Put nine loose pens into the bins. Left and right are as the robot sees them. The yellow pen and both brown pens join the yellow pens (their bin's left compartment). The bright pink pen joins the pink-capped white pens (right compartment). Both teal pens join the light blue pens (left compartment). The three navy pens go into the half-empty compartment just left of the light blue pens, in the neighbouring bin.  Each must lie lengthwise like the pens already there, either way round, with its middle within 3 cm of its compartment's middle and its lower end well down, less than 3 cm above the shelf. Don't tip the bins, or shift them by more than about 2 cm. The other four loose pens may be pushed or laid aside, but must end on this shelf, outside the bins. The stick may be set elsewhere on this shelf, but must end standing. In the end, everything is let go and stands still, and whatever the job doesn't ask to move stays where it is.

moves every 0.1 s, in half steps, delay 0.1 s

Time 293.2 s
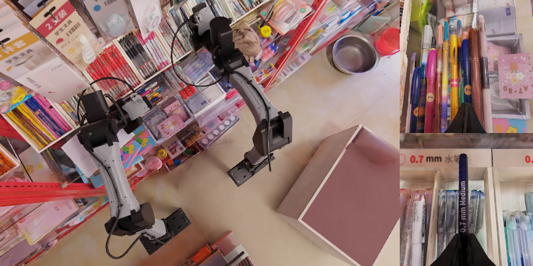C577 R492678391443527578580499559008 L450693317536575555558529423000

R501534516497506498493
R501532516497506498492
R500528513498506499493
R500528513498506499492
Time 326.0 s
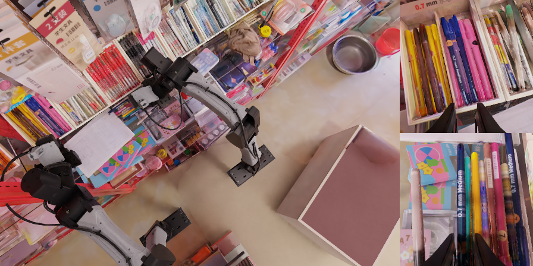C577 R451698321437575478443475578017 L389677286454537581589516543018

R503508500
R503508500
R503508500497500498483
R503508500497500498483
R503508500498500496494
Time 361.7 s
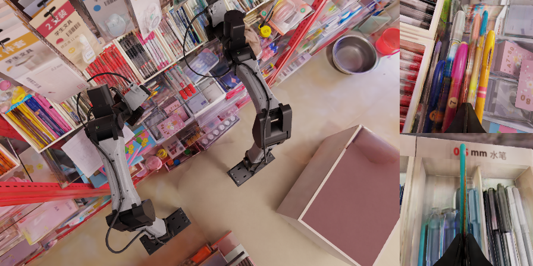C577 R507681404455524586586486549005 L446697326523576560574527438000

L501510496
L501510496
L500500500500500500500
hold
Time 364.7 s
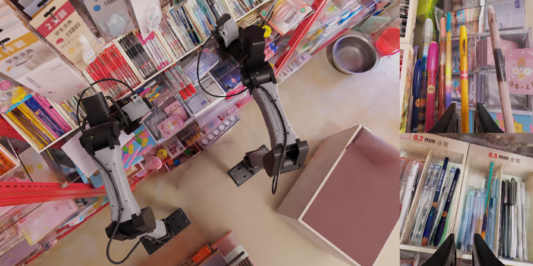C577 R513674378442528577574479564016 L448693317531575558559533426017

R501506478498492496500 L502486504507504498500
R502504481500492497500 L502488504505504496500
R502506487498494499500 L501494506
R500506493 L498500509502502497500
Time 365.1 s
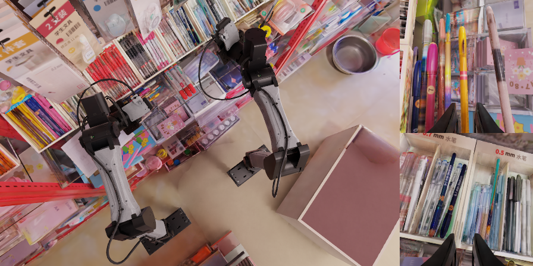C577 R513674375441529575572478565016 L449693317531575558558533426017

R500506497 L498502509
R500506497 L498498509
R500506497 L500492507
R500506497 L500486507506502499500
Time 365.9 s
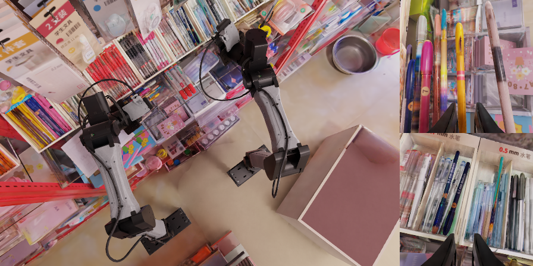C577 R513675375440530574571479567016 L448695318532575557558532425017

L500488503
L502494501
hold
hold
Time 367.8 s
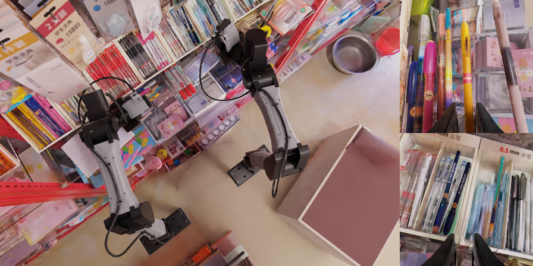C577 R513675375440530574571479567016 L448697320534575556558531424017

L499512502
L497512500
L498510499
L498506499
L498506499
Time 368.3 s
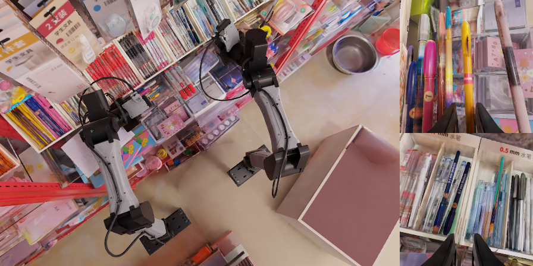C577 R513675375440530574571479567016 L448698321534575557558531424017

L498506496
L499506494
L499506494
L499506494
L499506494
L499506494
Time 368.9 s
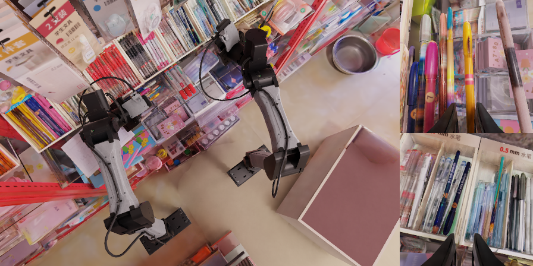C577 R513675375440530574571479567016 L448698321534575557558531425017

L499506494
L499506494
L498506496
L499506494
L499504494
L501504496
L501504496
L501504496
L500504497
L498504499
L500504497497500500484
L500502497497500500484
L496502502500500500495
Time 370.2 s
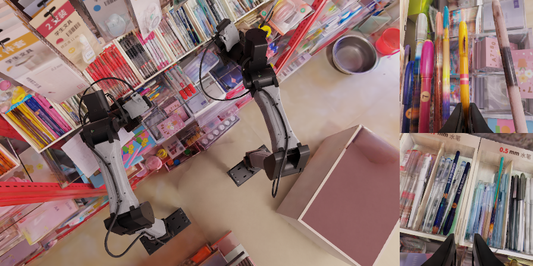C577 R513675375440530574571479567016 L448698320534575556558530424006

L498500503500500500495
L498500503500500500495
L499490502503500502495
L500482497506500502495
L500468493508500503495
L504454488512500504495
L505440484515502506495
L507426480520502507495
L508430489521502506495
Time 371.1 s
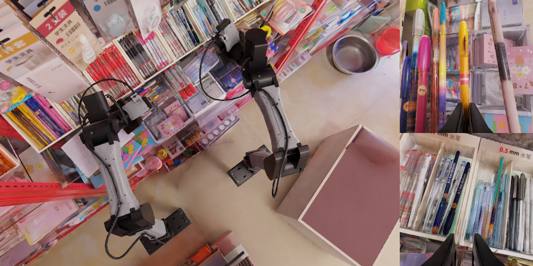C577 R513675375440530574571479567016 L448697317532578554559529425006

L508434499523504503495
L509436504526506502495
L508440509524506501495
L508442509524506501495
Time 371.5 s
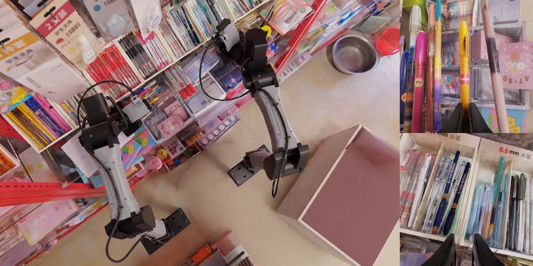C577 R513675375440530574571479567016 L448696316531578554559529425006

L510442510524506501495
L509444512524506501495
L508454513520506500495
L506472512514504498495
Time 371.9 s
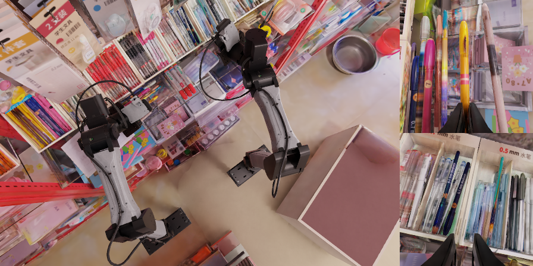C577 R513675375440530574571479567016 L449691316531574559558535427006

L503488510508504499495
L501500506
hold
L498506499
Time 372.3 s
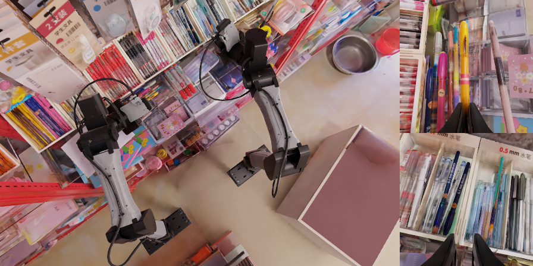C577 R513675375440530574571479567016 L449688317532571562557538427006

L497508498
L497508498
L498506499
L501506498
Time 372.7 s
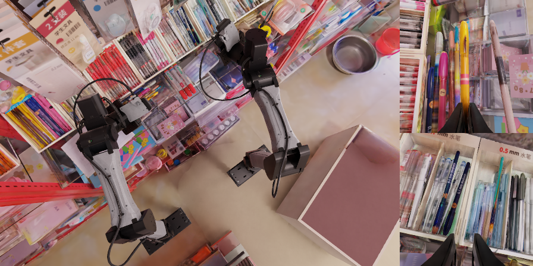C577 R513675375440530574571479567016 L449688317532571562557538427006

L501506498
L501506498
L501506498
L501506498
L501504498
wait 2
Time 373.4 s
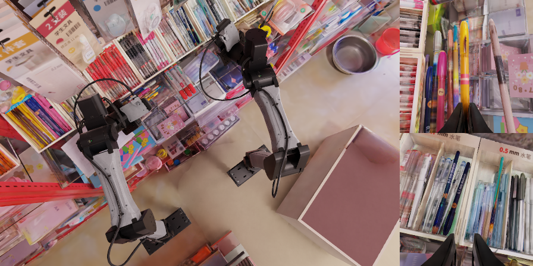C577 R513675375440530574571479567016 L449689317532572562557538427006

hold
R488502489500494497483 L494498495501492498495
R477504477500488493483 L486496489505486496495
R454506458500478487500 L474486485512474494495
R436508442501470483500 L461468483520464493495
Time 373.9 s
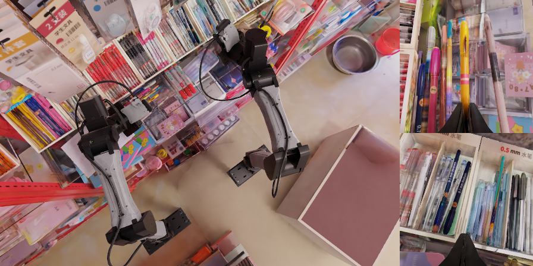C577 R511675374439531573569477568000 L449692315532572562561535428006

R439506441501472486500 L459460491521466496495
R440508437501470486500 L458458496524464495495
R442506434501468483500 L456462499524462495495
R442500431502468484500 L455474496520462493495
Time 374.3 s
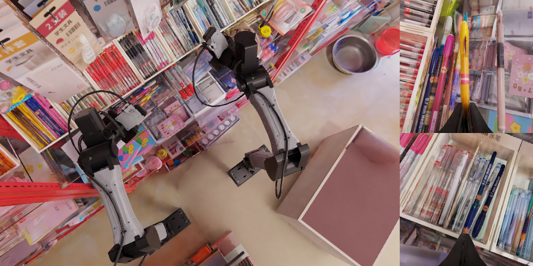C577 R501678366432537563557472578000 L444688311524566571572538442006

R437500427502466484500 L451466495522460494495
R437508427501464483500 L448460496525458494495
R442510431499468482500 L451462495522460494495
R441512432499466482500 L448460493525458494495
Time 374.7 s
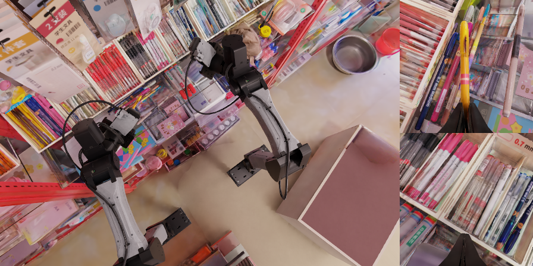C577 R491676357425541552541466585000 L439687307513560579582538458006

R438520433497466480500 L443458492525458494495
R443528439496468479500 L446464492523460493495
R440532437496466479500 L439458491525458494495
R440530437497464478500 L434458488528454493495
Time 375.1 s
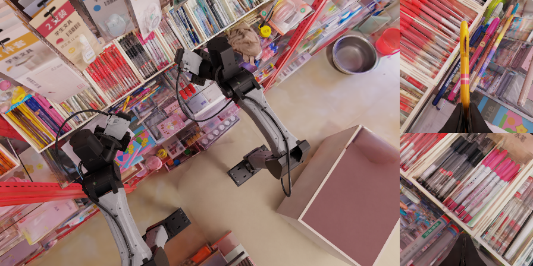C577 R481677348421547540523463590000 L434684305501554584590537475006

R448526446497470480500 L438462488524460495495
R446530446499466479500 L426458484525456494495
R444534445498464476500 L415456483528454493495
R455530456497470480500 L427464487524460495495
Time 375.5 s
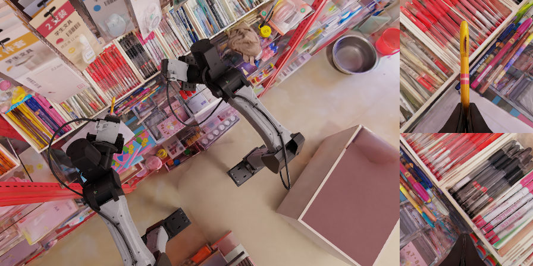C577 R471679341420554527505461592000 L425682301487547587594534496006

R455534456497468480500 L422464483524462495495
R458536456497466480500 L415460483526460495495
R457530457498468483500 L415460480525462497495
R452534448497464480500 L411460478525460497495
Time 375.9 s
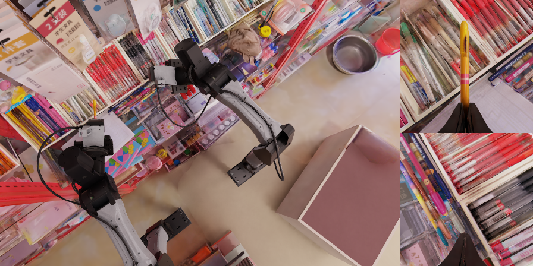C577 R463682337422560517488460591000 L414681298473542587594529515006

R453536446497462480500 L411456478528460496495
R456530452496464482500 L417460480525462497495
R463540457493468482500 L411462478525460497495
R470544460492472481500 L406464479526460495495
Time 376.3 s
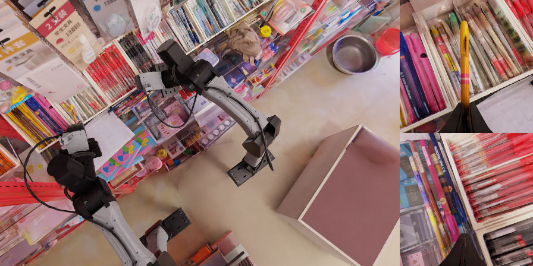C577 R455685333425566506472459587000 L403677294460536585591524533006

R478542463491476483500 L412468481524462495495
R486542469491482486500 L405474486522462494495
R494542475488488489500 L402470491521464496495
R496540482488490489500 L393464492522462497495
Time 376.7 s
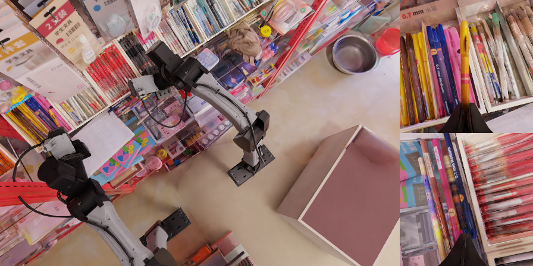C577 R451689332429570501464462585000 L391678291449534579586516549006

R496534482489492492500 L389456504522468501495
R497528480489492492500 L392454516521474506495
R501518478489494494500 L394456527518480506495
R501512478491494496500 L419462521515484506495
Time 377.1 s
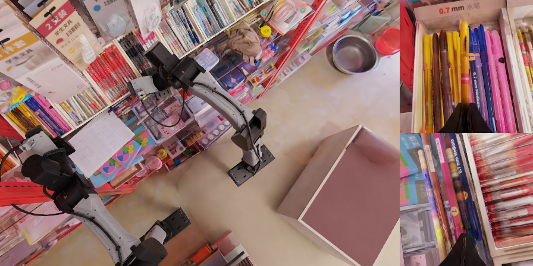C577 R451692332430572499462464585000 L376677293441532574580512559006

R500512480492494497500 L426466524512488507495
R500512480492494497500 L431470525511492508495
R499512482492494497500 L428470528511492508495
R500510487494496498500 L444476520510494507495
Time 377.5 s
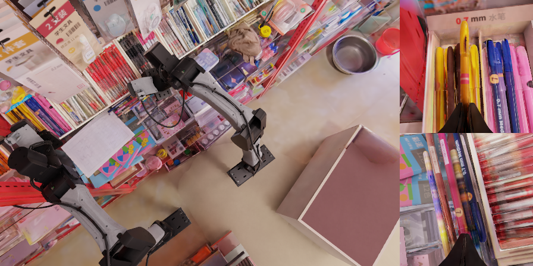C577 R451693330431572497460466585000 L367677298439531573578511562006

R500508493 L463490512506494505495
R501504498 L476492509505496506495
R501504498 L480494507504496505495
R501504498 L478498509504496505495
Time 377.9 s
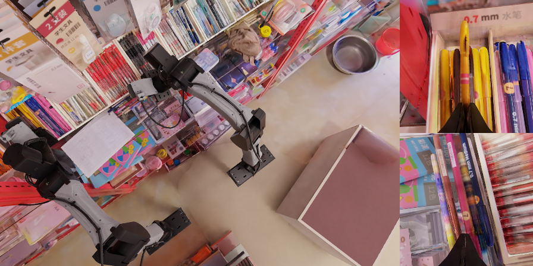C577 R451693330431572495459467585000 L364679299438532572578510562006

R502504501 L478504509502496504495
R502504501 L478506509502496504495
L480506507502496504495
L480508507502496504495
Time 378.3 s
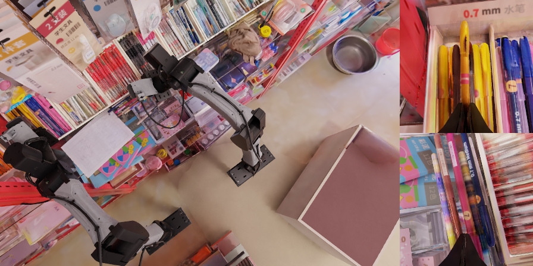C577 R451694329431573495459468585000 L364681299439533572578510562006

L481510508502496504495
L481510508502496504495
L482508507502496504495
L482504507502496504495
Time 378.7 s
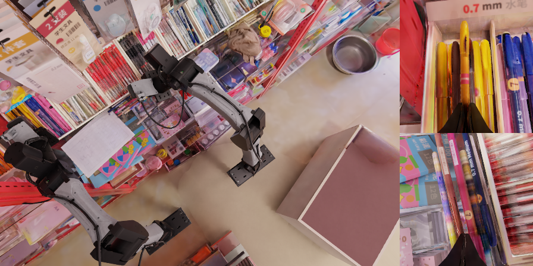C577 R451694329432573494459468586000 L363682300439534572578510562006

L484500505504496505495
L484500505504496505495
L484500505502496504495
L485500504502496504495
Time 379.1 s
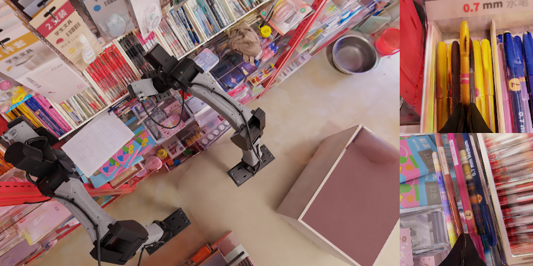C577 R451694329432573494459468586000 L363683300439533572578510562006

L489498502
L493496500
L496498499
hold
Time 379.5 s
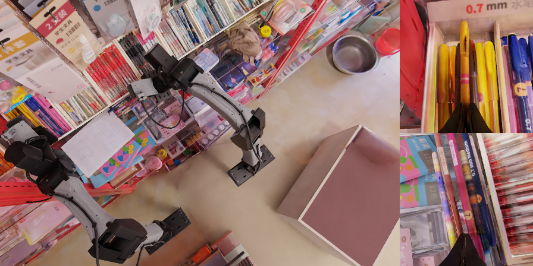C577 R451694329431573495459468585000 L361683300438532571577511563006

hold
L500496500
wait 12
R501506498498500499500
R501512498
R500510497497500498500
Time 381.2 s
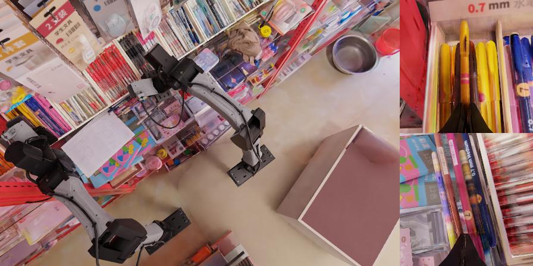C577 R451695329432573494459469586000 L361683300437532571577511563006

R498506499
R497504500
R496506502498500499500
R496508502
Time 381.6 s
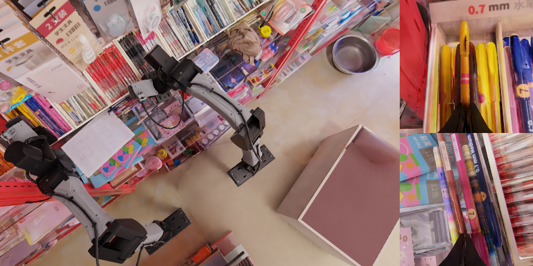C577 R451696329432573494459469586000 L361683300437531571577511563006

R496508502
R495510504
R495512504497500498500
R495512504
R495512504
R496512502
R496512502
R496512502
R496512502
R496508502
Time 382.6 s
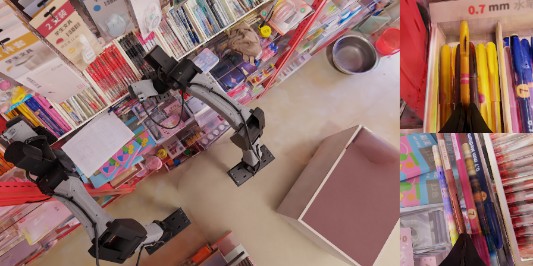C577 R450697330432573493459470586000 L361683300437531571577511563006

R497508500
R500508500
R501508498
R503508500
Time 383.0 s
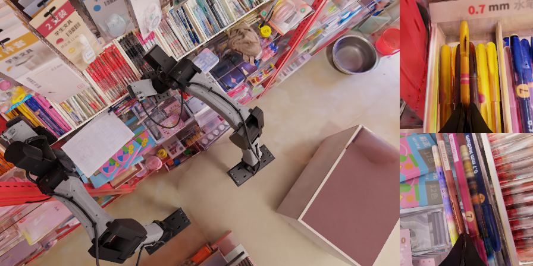C577 R450697330432573493459470586000 L361683300437531571577511563006

R503508500
R503508500
R500500500500500500500
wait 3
R500500500500500500514 L501500498500500500514
R500500500500500500511 L501500498500500500512
R500502500500500500508 L501500498500500500510
R504504498
R502504497
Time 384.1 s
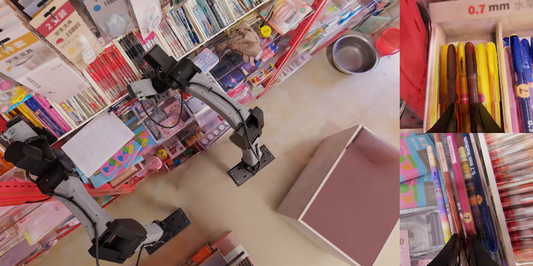C577 R450696330432573494459469586011 L361683300437531571577511563017

R502504497
R506490495502500501500
R510476493502500504500
R513464490505500506500
R517452488507500508500
R521438483509500512500 L510476490
R523426483512500514500 L522454481500502500500
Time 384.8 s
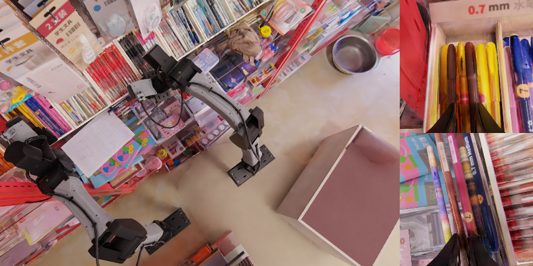C577 R450696329432573493458470586011 L361683300437532571577511563017

R522428481514494515506 L547452468496510502500
R519436482515486516506 L569452455496516505500
R517448481515480514500 L584466449492522507500
R512452481513482512500 L567492461490520503500
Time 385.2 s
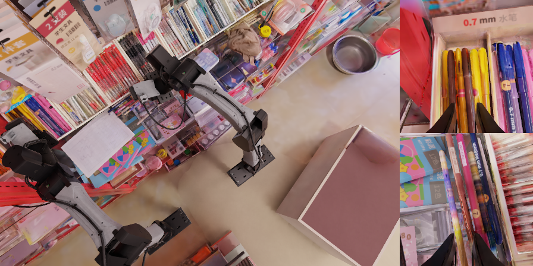C577 R453693327432573492455468583016 L369674295439530574579513560017

R513452482512482514500 L561516469488520499500
R511452486514480515500 L557530475487520498500
R512450487512480517500 L559532472485520496500
R510450487512482517500 L555516474488518499500
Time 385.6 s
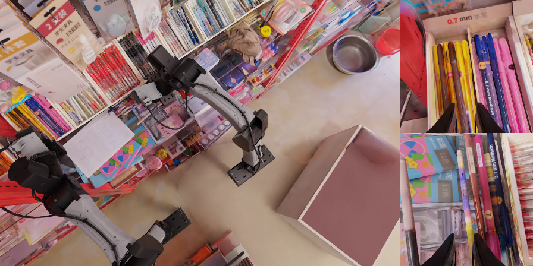C577 R454694325433574487448467579016 L378675290445533577584516552017

R507450490511486516500 L543508480493514500500
R502458494509490514500 L535514484493512500500
R497464498508494513500 L527520488492510497500
R493470502506496512500 L522522487492510497500
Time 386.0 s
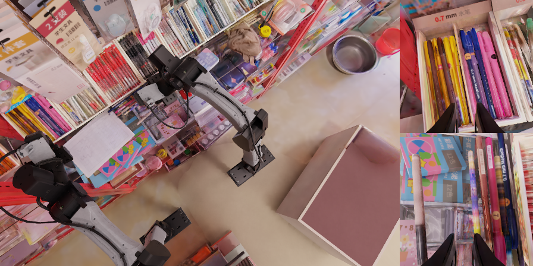C577 R455694324434573485445466576016 L383674287449534579586518548017

R492474504504496511500 L522518487494510498500
R491478506503496510500 L521514489497508498500
R490482507503498510500 L518512493497506498500
R490482507504498508500 L511512496497506498500
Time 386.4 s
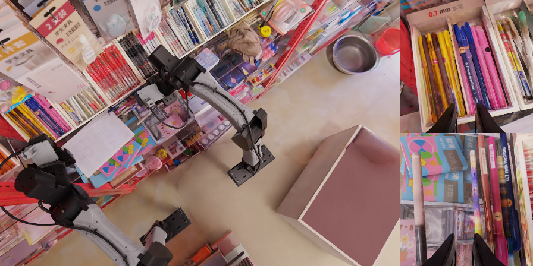C577 R455696324435574483444467576016 L385674286451535580587519546017

R490478507503498510500 L508514496497504498500
R492476507504498511500 L508514496
R492472507504498511500 L507512498
R494468505506498512500 L507510498
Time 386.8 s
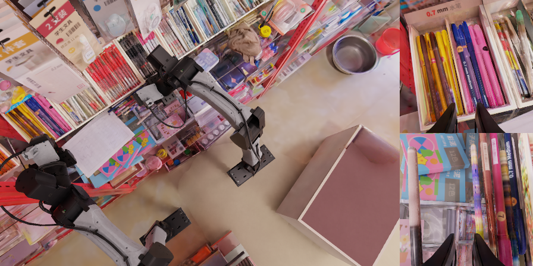C577 R454697325436575483443469576016 L386675286452536580588519545017

R495466504506498512500 L504504498
R495466504506498512500 L502502497
R495466504506498512500
R495468504504500511500
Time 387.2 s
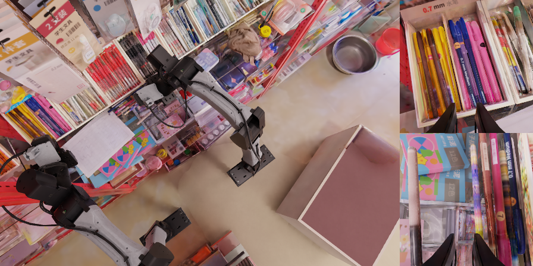C577 R454697325435574483443468576016 L386676285452536580588518544017

R495474504506500509500
R496480502504500508500
R497486500
R501488498
